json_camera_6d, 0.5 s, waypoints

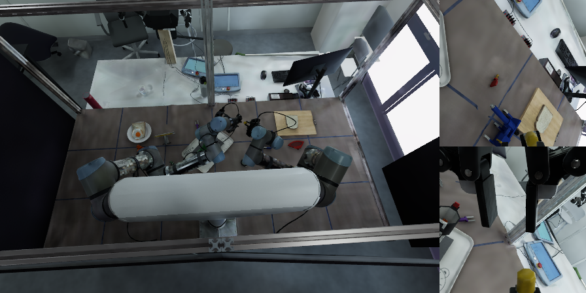R 188 -153 1485, -45 -44 78, 39 -88 -27, 19. L 121 -148 1422, 43 -11 90, 55 -76 -35, 31. Camera 1651, 0 -42 -91
{"right": {"position": [0.188, -0.153, 1.485], "rotation": [-0.802, -0.185, -0.567, 0.392, -0.880, -0.268], "gripper": 0.019}, "left": {"position": [0.121, -0.148, 1.422], "rotation": [-0.716, -0.645, 0.269, 0.549, -0.757, -0.354], "gripper": 0.031}}

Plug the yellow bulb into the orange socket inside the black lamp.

{"right": {"position": [0.188, -0.153, 1.485], "rotation": [-0.802, -0.185, -0.567, 0.392, -0.880, -0.268], "gripper": 0.000}, "left": {"position": [0.137, -0.156, 1.414], "rotation": [-0.780, -0.472, 0.411, 0.396, -0.881, -0.261], "gripper": 0.030}}
